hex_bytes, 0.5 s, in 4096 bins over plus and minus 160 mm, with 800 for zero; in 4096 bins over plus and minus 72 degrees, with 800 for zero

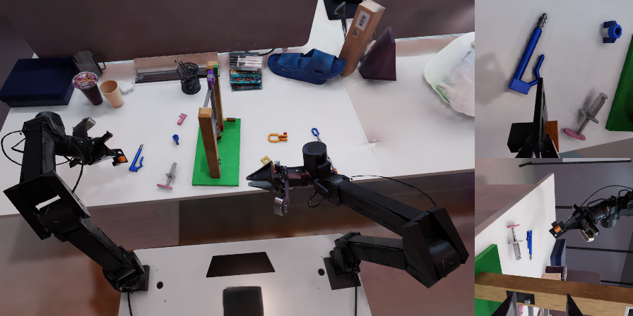R 28 697 352, -98 18 -2, -18 -98 2, 32. L -406 730 464, 39 85 35, 82 -50 29, 4. Camera 863, -2 85 52, 100 2 0

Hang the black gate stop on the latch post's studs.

800800800800800800A0F503C158C185772AC2DFFF
